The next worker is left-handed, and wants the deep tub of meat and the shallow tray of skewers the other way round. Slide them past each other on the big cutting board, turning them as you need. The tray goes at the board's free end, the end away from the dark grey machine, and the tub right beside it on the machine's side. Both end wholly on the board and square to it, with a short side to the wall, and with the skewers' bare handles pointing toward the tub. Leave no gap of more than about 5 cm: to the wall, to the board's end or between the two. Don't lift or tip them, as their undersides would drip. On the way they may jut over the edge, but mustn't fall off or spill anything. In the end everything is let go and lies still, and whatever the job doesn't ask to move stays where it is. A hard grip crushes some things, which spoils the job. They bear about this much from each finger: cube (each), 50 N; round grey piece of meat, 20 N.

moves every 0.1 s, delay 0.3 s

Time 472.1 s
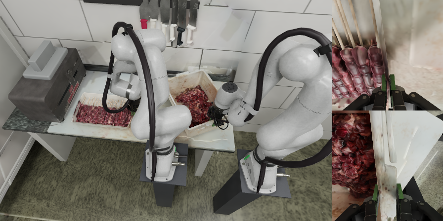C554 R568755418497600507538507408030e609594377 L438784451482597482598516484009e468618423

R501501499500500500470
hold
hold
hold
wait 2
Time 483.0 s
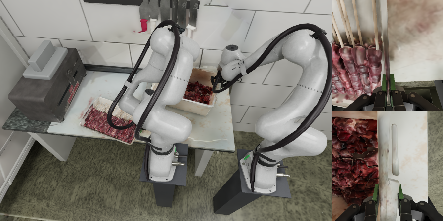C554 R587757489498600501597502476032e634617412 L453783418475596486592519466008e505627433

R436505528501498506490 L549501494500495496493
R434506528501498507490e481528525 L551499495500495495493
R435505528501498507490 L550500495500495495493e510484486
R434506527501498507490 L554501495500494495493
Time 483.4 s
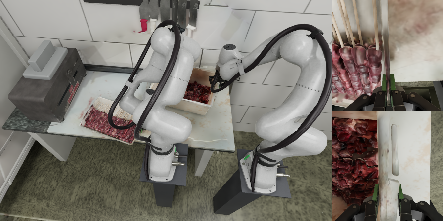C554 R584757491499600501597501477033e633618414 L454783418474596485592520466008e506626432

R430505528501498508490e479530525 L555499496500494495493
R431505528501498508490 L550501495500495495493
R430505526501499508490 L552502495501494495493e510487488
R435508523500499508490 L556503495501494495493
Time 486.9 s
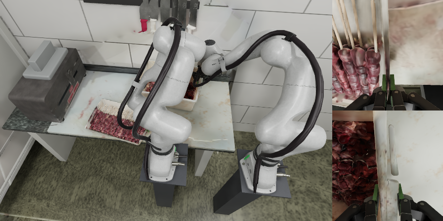C554 R555757501500600502598501481032e619629422 L466783419476596483594519473008e509621428

R507499501 L494501500
R507499501 L494501500
R501500503 L500500498
R495502505500501500490 L507499496
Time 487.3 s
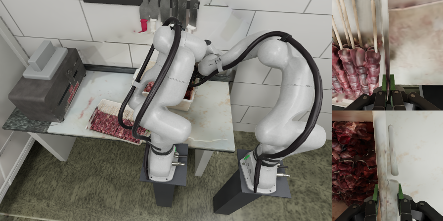C554 R551757501499600502598501480032e616630423 L467783419476596483594519473008e509621427

R491504506 L512497495
R487506507 L517496494
R484507508 L520495494
R481506509 L523496492
R476506510 L526497492
R471506512 L528498492
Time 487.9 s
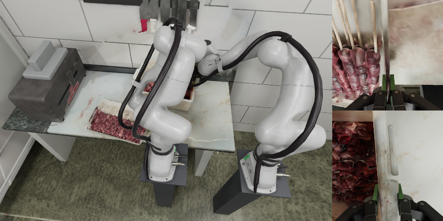C554 R551757501499600502598501480032e616630423 L467783419475595483594520472008e510621427

R465506514500501502490 L530498493
R458506515500500504490 L531499494
R452506517500500505490 L533500494501497498493
R448507518500500506490 L534501495501497498493
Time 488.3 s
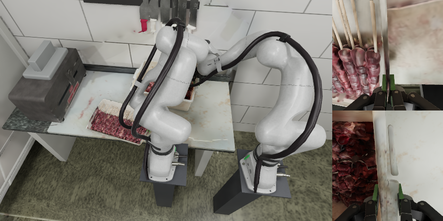C554 R551757501502600501598498480033e615630423 L468783419474595483594520472008e512621427

R445505518500499507490 L537500495501497498493
R444504518500499507490 L539501495501497497493
R442504518500499508490e476532511 L542499496501497497493
R436506521500499509490 L546496497501497497493e510485482
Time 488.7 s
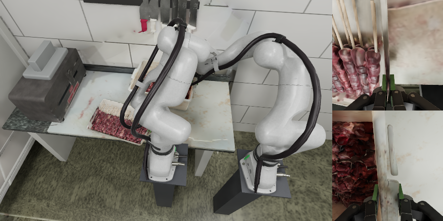C554 R547757503503600501598498481033e612633424 L468783418473595483594521472008e513621426

R434507521500498509490 L548497497502496497493
R436505521499498510490e473539512 L550494498502497496493
R430507524499498510490e469545513 L552494498502496496493e510482479
R428505524499498511490e468545512 L555495499502496496493
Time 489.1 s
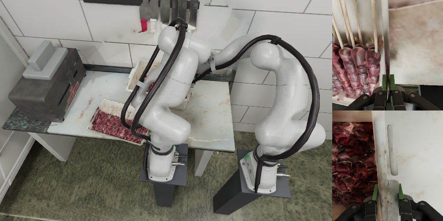C554 R543757504503600501598497481033e610635425 L469783418473595483594522473008e514621426

R429506523499498511490e468546512 L549497498502497496493e510486483
R429506523499498511490e468546512 L548497498502497496493
R433505522499498511490 L547498498502497496493e509489486
R438504519499498510490e473539509 L550497498503497496493
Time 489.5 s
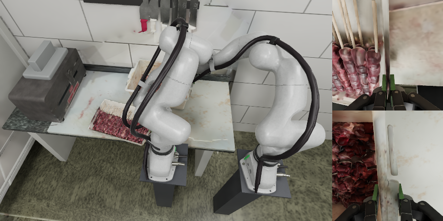C554 R541757506503600501598497482033e608636425 L471783419473595483594522474008e515620425

R434507522499498510490e468546509 L552494499503497495493e507482480
R431509523499498510490 L555492500503497495493
R435509521499497510490 L557493500503497495493e507480478
R437512522499497509490e464554506 L559494500503496495493
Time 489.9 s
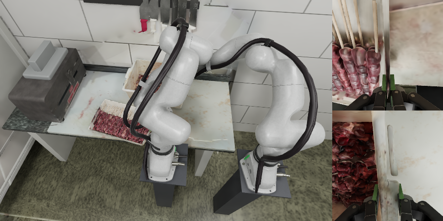C554 R534757508502600501599498484033e605640426 L472783419473595483594522474008e516620424

R431514525499497509490e457563505 L555495500503497496493
R500500500500500500490 L500500500500500500493
R500500500500500500490
R516496494
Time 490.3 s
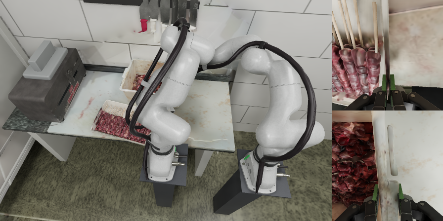C554 R529757511502600501599498486033e601644427 L476783419473595483594522475008e517619423

R522496492
R522496492e515484499
R522496492498501498490 Le499499500
R522496492497502497490 Le499499500
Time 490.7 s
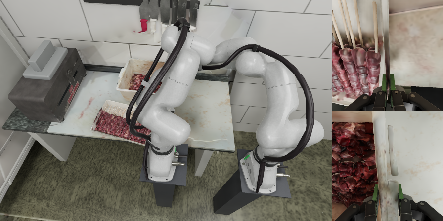C554 R525757512500600503599500488033e598647427 L476783419473595483594522475008e517619423

R522496492497502497490 Le499499500
R523496492497502497490
R522496492497502497490
R522496492497502497490
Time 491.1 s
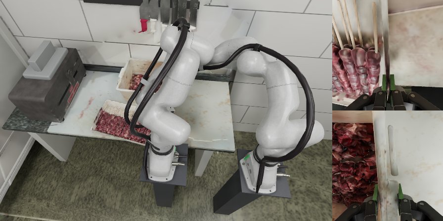C554 R525757512499600504599501488032e599646427 L476783419474595483594521475008e516619424

R522496492497502497490
R522496492497502497490
R523496492497502497490
R523496492497502496524 Le505502499
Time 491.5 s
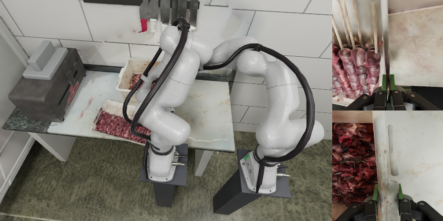C554 R525757512499600504599502488032e599646427 L476783419474595483594521475008e516620424

R523496492497502496524 Le505502499
R522496492496502496524
R520496494497502497517
R515496496498501498508
